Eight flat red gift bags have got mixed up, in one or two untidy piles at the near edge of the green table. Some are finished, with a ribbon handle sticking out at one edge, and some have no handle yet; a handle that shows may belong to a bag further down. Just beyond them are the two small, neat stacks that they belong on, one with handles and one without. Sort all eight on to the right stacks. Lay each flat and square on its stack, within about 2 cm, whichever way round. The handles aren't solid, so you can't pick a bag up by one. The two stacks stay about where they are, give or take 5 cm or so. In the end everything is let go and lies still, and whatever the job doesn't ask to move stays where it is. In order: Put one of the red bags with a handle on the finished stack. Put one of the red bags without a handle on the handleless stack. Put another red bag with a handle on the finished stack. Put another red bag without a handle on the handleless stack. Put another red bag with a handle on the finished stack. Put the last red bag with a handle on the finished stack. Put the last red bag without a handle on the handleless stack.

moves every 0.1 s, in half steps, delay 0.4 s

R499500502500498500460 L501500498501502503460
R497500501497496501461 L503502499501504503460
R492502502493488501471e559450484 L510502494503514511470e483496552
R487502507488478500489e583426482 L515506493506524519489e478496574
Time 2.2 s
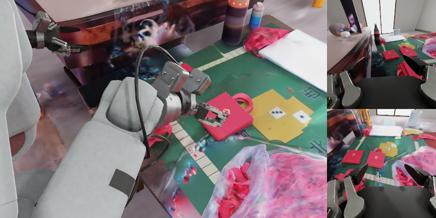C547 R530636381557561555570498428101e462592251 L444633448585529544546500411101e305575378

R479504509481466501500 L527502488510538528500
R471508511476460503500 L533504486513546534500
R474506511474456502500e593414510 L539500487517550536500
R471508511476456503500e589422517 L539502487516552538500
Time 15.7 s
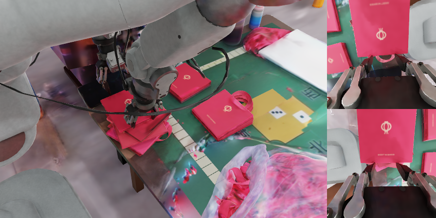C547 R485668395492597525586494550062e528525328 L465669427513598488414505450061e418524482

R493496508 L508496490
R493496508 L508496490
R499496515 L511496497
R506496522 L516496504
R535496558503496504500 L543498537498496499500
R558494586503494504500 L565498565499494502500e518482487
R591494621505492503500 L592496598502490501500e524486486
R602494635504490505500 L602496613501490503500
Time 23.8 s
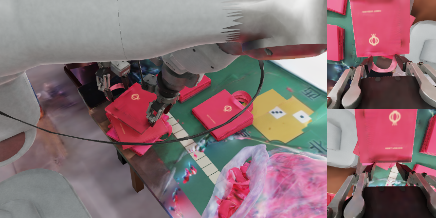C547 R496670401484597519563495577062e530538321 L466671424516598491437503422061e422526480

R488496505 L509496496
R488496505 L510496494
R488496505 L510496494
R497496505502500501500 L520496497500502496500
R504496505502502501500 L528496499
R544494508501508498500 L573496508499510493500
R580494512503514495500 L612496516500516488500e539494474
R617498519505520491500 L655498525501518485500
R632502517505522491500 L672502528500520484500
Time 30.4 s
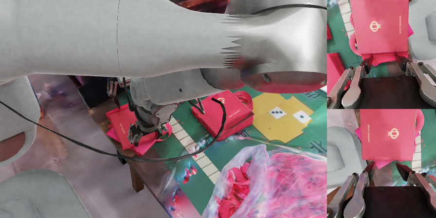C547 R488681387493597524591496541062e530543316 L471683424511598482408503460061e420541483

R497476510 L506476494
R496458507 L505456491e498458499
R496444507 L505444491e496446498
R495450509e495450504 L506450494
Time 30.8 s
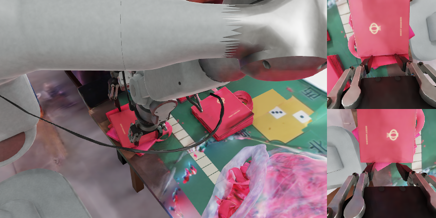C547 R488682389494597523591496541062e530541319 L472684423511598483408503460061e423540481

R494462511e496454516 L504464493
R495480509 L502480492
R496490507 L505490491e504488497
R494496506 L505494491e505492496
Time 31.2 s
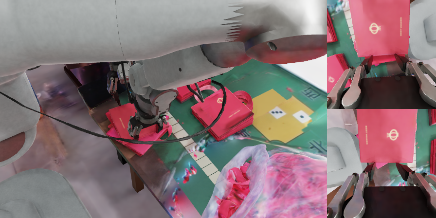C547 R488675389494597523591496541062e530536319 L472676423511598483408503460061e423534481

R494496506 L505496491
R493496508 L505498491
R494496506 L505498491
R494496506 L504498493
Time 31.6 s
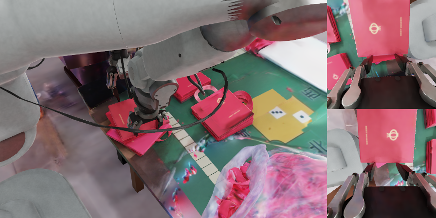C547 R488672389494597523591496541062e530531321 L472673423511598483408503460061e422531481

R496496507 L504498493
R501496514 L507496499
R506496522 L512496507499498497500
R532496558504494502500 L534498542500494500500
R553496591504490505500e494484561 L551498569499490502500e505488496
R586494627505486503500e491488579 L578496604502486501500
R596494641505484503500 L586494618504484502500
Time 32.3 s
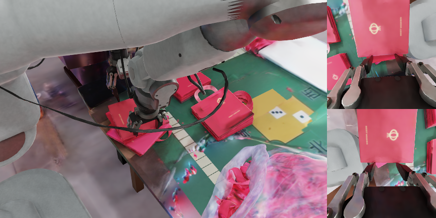C547 R488672390493597523591497541062e529531322 L472673423511598483408503460061e423530481

R604496652507486504500 L594494629505482503500
R600500650506486506500 L591496625504482502500
R599512648504486505500 L591510625504482502500e522548494
R596522646504486505500e470600593 L588522623504482502500e529570489
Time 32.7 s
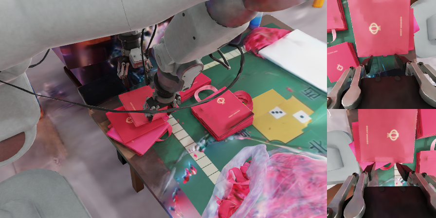C547 R499672406488597522587500549062e528530334 L480673439508598484412500453061e423529480

R579534618504490502500e466614575 L577532597502486501500
R562540595505496503500 L564534574500490500500
R532538554 L540534540500494500500
R514534528 L524530515
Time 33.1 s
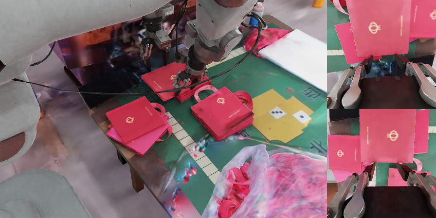C547 R518673434481596521580503560062e523537353 L495675464505599488418497443061e428534478

R501526507 L513520498e499530497
R495518504e495532497 L507514495e495524502
R504508493e504522484 L498504504
R509502484 L486500517
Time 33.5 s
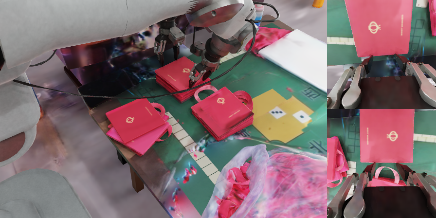C547 R529680449479595522577502563062e517556365 L505683478505599489422497438061e434547475

R509502484 L490500515
R506504489 L494500511
R502502496 L497500505
R502502496 L497500505
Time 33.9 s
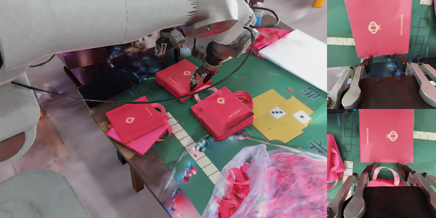C547 R530682449478595523577502564062e517560364 L504684478505599488421497438061e433550475

R502502496 L497500505
R502502496 L497500505
R502502496 L498500504
R502502496
hold
R501486498 L501484503
R501472498 L499470502
R497446496 L495448493
R490430490 L489436483
R459442457500504500500e540446422 L470446451499504497500
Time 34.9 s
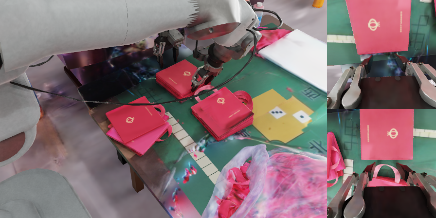C547 R530682447478595522577503563062e518558362 L504683480505599488422497438061e431548476

R432462429500506500500e545454397 L447466421497508496500e439458533
R395484400499504502500 L421486386494510499500e431474535
R380490389500504500500 L418492371493510496500
R375496379499504502500 L410496364493512496500
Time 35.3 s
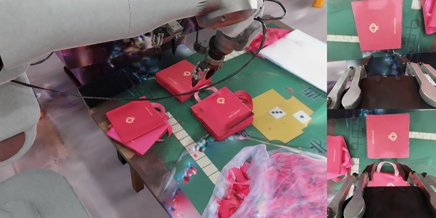C547 R530673444480595522579502562062e522551356 L502674479506599490422498438061e428541479

R375498375499504502500 L407496365495514497500
R383496381499504502500 L411496371495512497500
R385496385497504501500 L412496377495512497500
R412496415 L431498405496508500500
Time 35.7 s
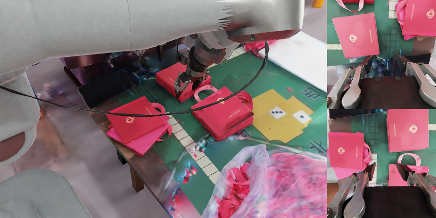C547 R514670424484596523583500556062e529543334 L487671460508599488419499442061e415535485

R431498439498502504500e497484476 L448500428496506500500
R468498471e500472504 L475500466e515480493
R489498487 L487498482e527468488
hold
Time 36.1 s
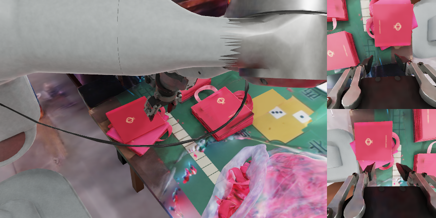C547 R495670401487596523585499552062e530542315 L471671438509599486415501448061e408534487

Re500488509
Re500488509 L498500495
L500500496
L500500496
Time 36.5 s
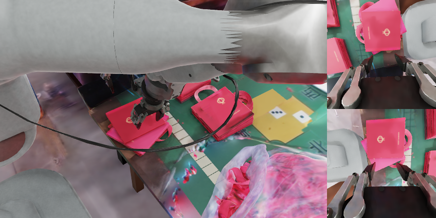C547 R488670395486596522586501551062e530540313 L466670431510598485414500449061e409532487

hold
hold
hold
hold
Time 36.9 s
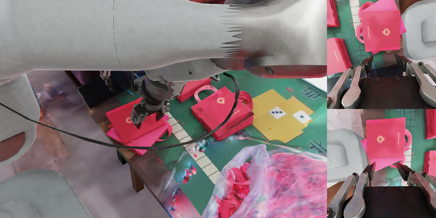C547 R488670395486596522586501551062e530539314 L466670431510598484414500449061e410532487

hold
R499508502505500496500 L500508500501500498500
R496516503507500492500 L500518500505500496500
R490538497503498495500e502508530 L498538499505502496500e525510491
R492552498503498495500e503514545 L496552500505502496500e534518489
R501558494 L494556506
R500558491 L494554503
R503542495 L499540502
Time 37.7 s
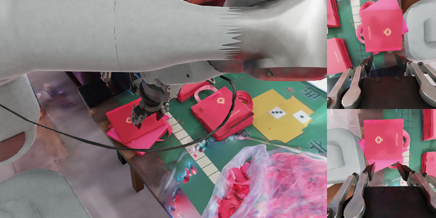C547 R488672396489596526586496552062e530540315 L467673431512598486414503449061e411533486

R502528496e499506527 L500526504e524506490
R500518504e499498531 L504516500e526496487
R501512507 L508510498
R500506513 L511504492
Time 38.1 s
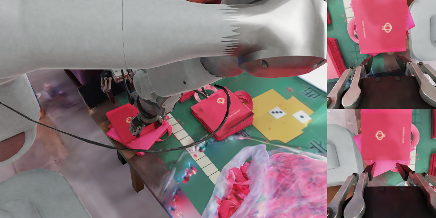C547 R487682396491596527585493552062e530544322 L466683431513598487414505450061e416538485

R495502518 L512500486
R495490513e498486520 L509486491
R497478510e499474515 L508474493e512470491
R498458508 L509456491e507452492
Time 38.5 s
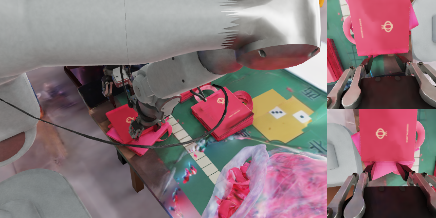C547 R487685397491596526585494552062e530544327 L466686430513598487414505450061e420539483

R493444508 L508444493
R493450508 L507450492
R492460510 L506462494
R493478508e498476508 L507478492e503476495
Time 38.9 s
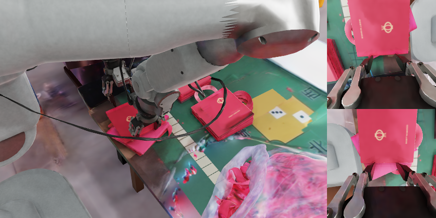C547 R487683398492596525585493552062e530542329 L467683429512599488414505449061e422536482

R495490509e498484512 L508488493e508484493
R496496507 L507494492
R494496506 L507496492
R494496506 L507496492
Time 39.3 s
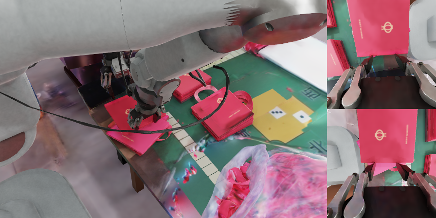C547 R487675398492596525585493552062e530536327 L467676429512599489414505449061e421529482

R493496508 L507496492
R493496508 L507496492
R494496506 L507496492
R500496513 L512498500
R506496522 L517498507
R535494558502496505500 L544496540497496501500
R560494587501494507500e491488550 L566496568498494504500
R595492622504494502500 L597496601502492501500
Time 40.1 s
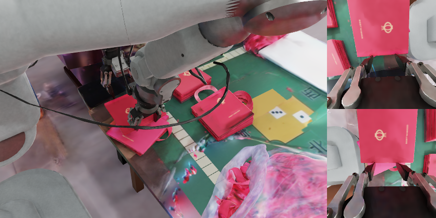C547 R487675398492596525585494552062e529534329 L467675429512599488414505449061e422528481

R601492633504492505500 L605496612501492503500
R606496640504492505500 L608500618501490503500
R605500637502494505500 L608504618501490503500
R601510633502494505500e475580575 L604512614501490503500e534564487
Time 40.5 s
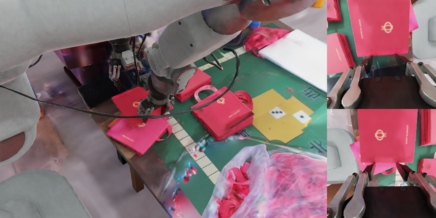C547 R495675408487596523584498555062e528533335 L474675439509599487415501447061e423527480

R600518630504494505500e465606577 L603520611499490502500e536584483
R573526597503500506500 L580524578498492499500
R551526569 L562522554501494498500
R524522536 L534516521
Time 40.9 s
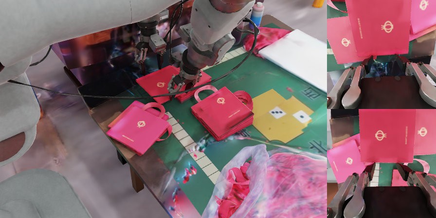C547 R514675432481596521579502561062e524539352 L491677462504599488419496442061e430532476

R507516515502500501500 L520510504
R506508494e503522486 L502504505e486518508
R511504481e513516473 L490502515e477514517
R508500486 L491500513
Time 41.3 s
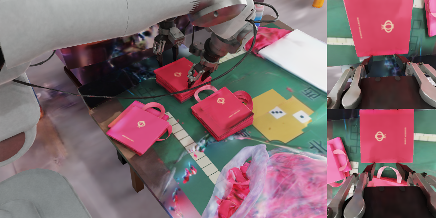C547 R528679449478595521578504562062e518554364 L504681477503599488421495438061e435544473

R505502491 L493500508
R498504495
R500506496
R501504494
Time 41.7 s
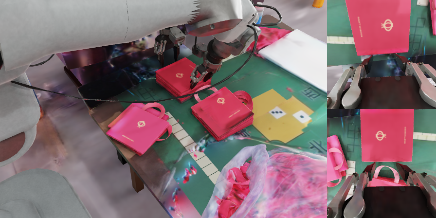C547 R530680448478595522578503563062e518558363 L504682479504599487421495438061e434548474

R503504495
R502504496
R502502496
hold
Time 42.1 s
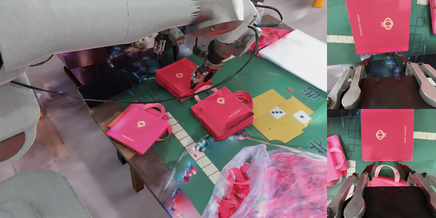C547 R530680448477595522578504563062e518558362 L504682479504599487421495438061e434548474

hold
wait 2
R500486500 L500488500
R500474500 L500474500
R497458496 L497458494
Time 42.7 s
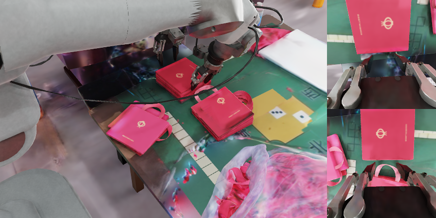C547 R530680447477595522578504563062e518558362 L503682479504599487422495438061e433547475

R494448490500498500500 L492450486
R472464460501492498500 L469466449499494497500
R452484433499488497500e535468423 L448484415498488495500e435470540
R427500396496482498500e536476406 L419496369493488496500e419484545
R413498393500480500500 L412494347492488493500
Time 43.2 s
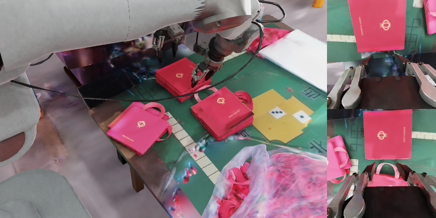C547 R530674445478595521578504563062e521553357 L502676479503599488422495438061e429542477

R408496384500478500500 L407494337494486494500
R410498380499480497500 L402494337493486496500
R411498379499480497500 L402496337493488496500
R410498380498480499500e507486413 L402496342494486494500e469534511
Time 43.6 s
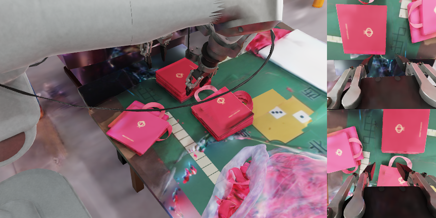C547 R522672430479596519573502569062e527546344 L491674463508599489429498430061e419538483

R426498402498484499500e503494428 L416496365493490496500e492526502
R437498427500488500500 L429498393496494498500
R463496459500492500500 L461500442
R483496481 L480498466
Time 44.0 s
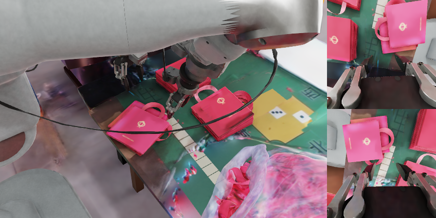C547 R507673406480597516563499578062e530540327 L474673435515598489439501421061e407542488

R497496496 L499498493e523476495
R499500497 L498500495e523476495
hold
hold
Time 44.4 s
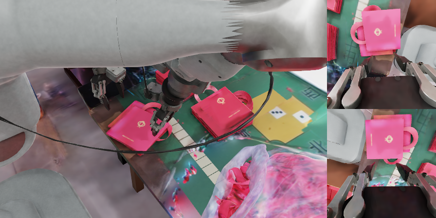C547 R497672394480597514557500582062e530539317 L462673417517598488442500418061e406546488

hold
hold
hold
hold
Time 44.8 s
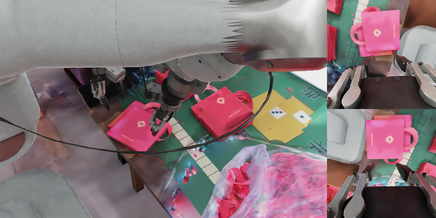C547 R497672393480597515557499582062e530539317 L462673417517598488442500418061e408545488

hold
R502504501501498498500 L500510500500498500500
R504510502 L500520500501498498500
R499528502504498497500 L500540500502498496500e537506486
R497544501 L500556500e552510480
R494552494 L494558506
R498552499 L497556510
R501540498 L498540504
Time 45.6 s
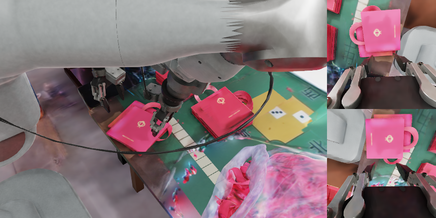C547 R498674394481597516556498583062e530540317 L463676416519598488443501418061e410546487

R501528498 L499528502e530502487
R496518503 L504516497e535494485
R490514506 L509510500
R485506510 L515504497
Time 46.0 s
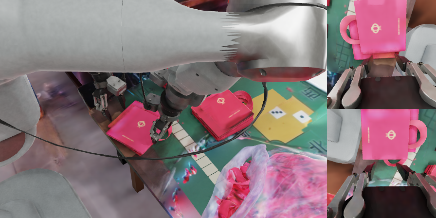C547 R497683394481597516556497583062e530545320 L463686416519597489443502418061e417549484

R483502514 L518500492
R488490509 L513488493e519484490
R488478505 L508476498e515472494
R490456506 L508456498
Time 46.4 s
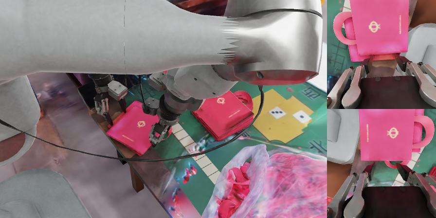C547 R496686394482597516555497583062e530547322 L463689416519598489443502418061e422549482

R491444504 L508446498
R492450507 L510452499
R492464507 L510462499
R491480504 L508478498e510476494
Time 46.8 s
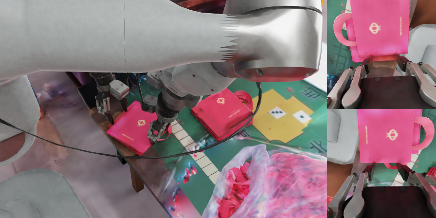C547 R496684395482597516556497583062e530546322 L464686415518598489443502418061e424546481

R491490504 L509488496e513484493
R489496503 L508496498
R489496503 L506498497
R491496504 L508496498
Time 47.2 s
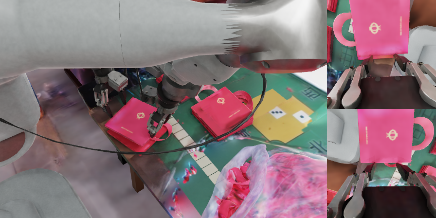C547 R496676395482597516556497583062e530541319 L464679415518598489443502418061e422540482

R494498503 L509496496
R494498503 L509496496
R494498503 L509496496
R500494504502502501500 L519494499502502496500
R509492505 L526492503
R546492512504510497500 L569488515501510494500
R581494519504516493500 L608488527500516491500e536470476
R617496527505522491500 L652488542503520486500e545474468
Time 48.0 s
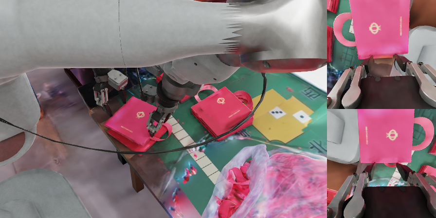C547 R496675395482597516556497583062e530541319 L464678415518598490443502418061e424537481

R633496532508526490500 L669490549504524484500
R642498532506528489500 L682490551504526484500
R642500532506528489500 L682490547502526483500
R641502534506526489500e500526504 L680492546502524483500e537548474
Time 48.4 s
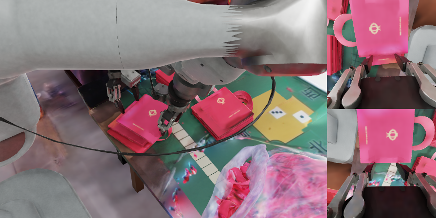C547 R510675397487597518564494577062e530540316 L480677420520597489434505425061e430534477

R637504534504526489500e500532512 L674496545501524485500e532570474
R612514529503522490500 L647506532498518487500
R588522523504518493500 L619514524499514490500
R546526516502510496500 L567520511498508495500e516560479
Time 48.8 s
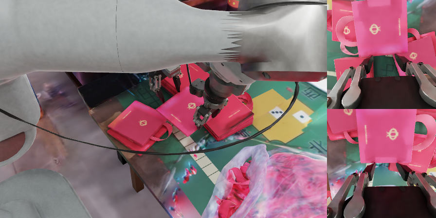C547 R535675401497597523576487564062e530542316 L510676429526596487423512438061e439535470

R518524512 L534522505e498554495
R501518510 L512518495
R497514505 L507512492
R504508493 L498504504
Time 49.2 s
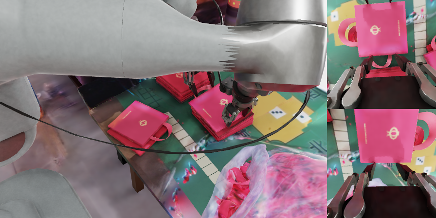C547 R556678405507597524583481552062e530547319 L535678436530594483416518449061e445546464

R511504481 L490500515e477516522
R511504481 L491500513e478516520
R510504485 L494502506
R507502492
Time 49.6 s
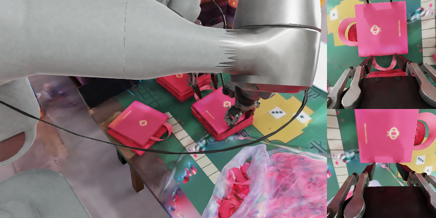C547 R558681406508597524583480552062e530550321 L537682437531594483416518449061e445553464

R506502494
R506502494 L497502501
R506502494
R506502494
